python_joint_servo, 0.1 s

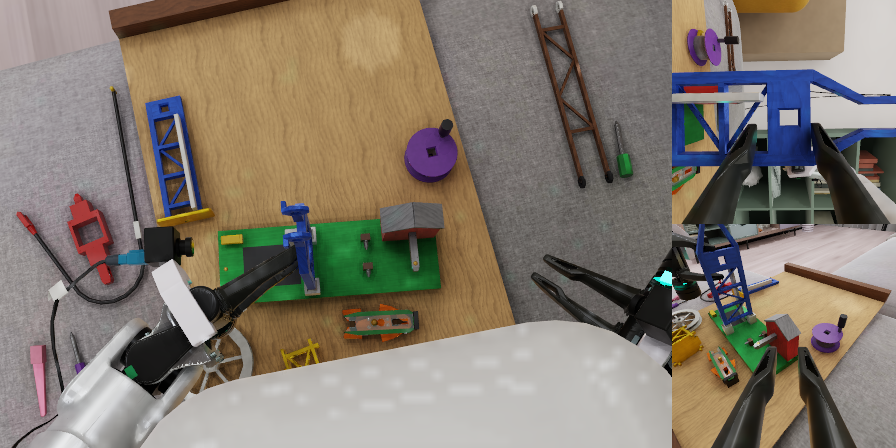R joints -15 -80 68 -21 52 -6 -36, 207 -184 152, 71 66 -25, 68 -74 0, 14. L joints -30 41 -58 2 -130 -20 22, 266 33 150, 38 -92 -1, 0 -1 100, 36. Camera 163 17 781, 19 -4 -98, -20 -98 0
right.servo_j([-0.269, -1.404, 1.194, -0.365, 0.902, -0.104, -0.623])
right.gripper.move(0.014)
left.servo_j([-0.521, 0.707, -1.013, 0.035, -2.274, -0.346, 0.385])
left.gripper.move(0.036)

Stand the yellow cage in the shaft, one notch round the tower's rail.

right.gripper.move(0.013)
left.servo_j([-0.500, 0.762, -1.004, 0.010, -2.263, -0.391, 0.401])
